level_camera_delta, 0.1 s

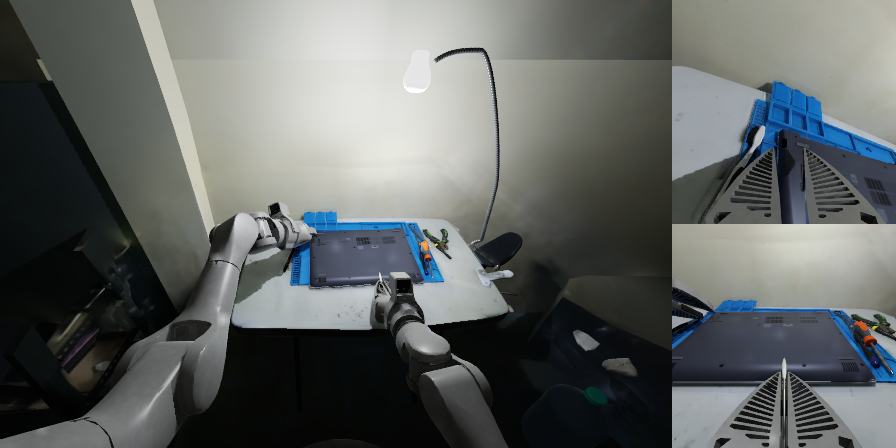R 137 600 534, -6 44 90, 100 0 6, 5. L -90 582 734, 27 62 74, 89 -45 6, 33. Base. Camera 624, 0 58 81, 100 0 0

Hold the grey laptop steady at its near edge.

R500500497498500500495 L500502499500500500501 B500500500
